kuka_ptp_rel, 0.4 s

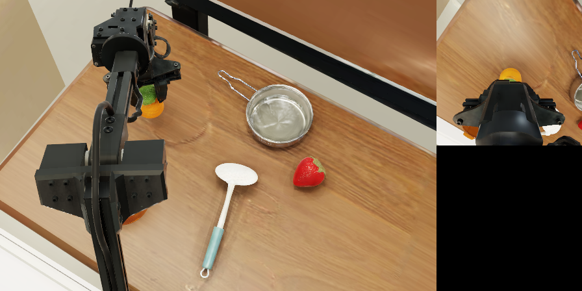R joints 32 29 -4 2 66 -12, 327 203 79, 0 -1 -100, 67 -75 0, 28. Camera -22 -110 857, 38 22 -90, 50 -87 0

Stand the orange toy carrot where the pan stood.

PTP_REL {A1 0.12, A2 2.76, A3 1.41, A4 -0.16, A5 -3.60, A6 0.23}
GRIP(19.4)
